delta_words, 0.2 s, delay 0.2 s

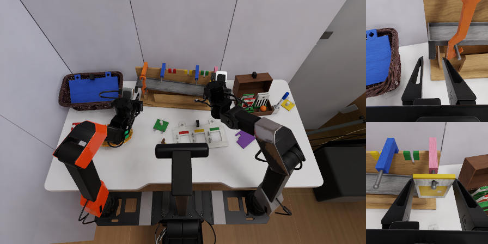R 142 639 551, 8 35 93, 100 1 -9, 56. L -223 719 560, 5 26 97, 99 11 -8, 28. Camera 855, 0 87 50, 100 0 0

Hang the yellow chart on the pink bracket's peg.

R down 6 away 6 tipaway 0 close 41 L right 0 open 1
